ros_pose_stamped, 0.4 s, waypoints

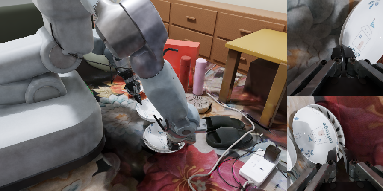R 239 -391 73, 18 45 -88, -38 -79 -48, 13. L 273 -82 95, 22 -42 -88, 37 -80 47, 4. Camera -196 -949 758, 42 74 -53, 87 -49 0
right_pose: {position: {x: 0.2388, y: -0.3910, z: 0.0729}, orientation: {x: -0.945, y: 0.213, z: -0.040, w: 0.246}}
right_gripper: {position: 0.0132}
left_pose: {position: {x: 0.2733, y: -0.0818, z: 0.0947}, orientation: {x: 0.947, y: 0.210, z: 0.063, w: 0.235}}
left_gripper: {position: 0.0041}

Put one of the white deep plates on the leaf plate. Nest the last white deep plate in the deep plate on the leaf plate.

right_pose: {position: {x: 0.2244, y: -0.4296, z: 0.1065}, orientation: {x: -0.946, y: 0.213, z: -0.041, w: 0.243}}
right_gripper: {position: 0.0137}
left_pose: {position: {x: 0.2667, y: -0.1447, z: 0.0929}, orientation: {x: 0.956, y: 0.164, z: 0.052, w: 0.236}}
left_gripper: {position: 0.0000}
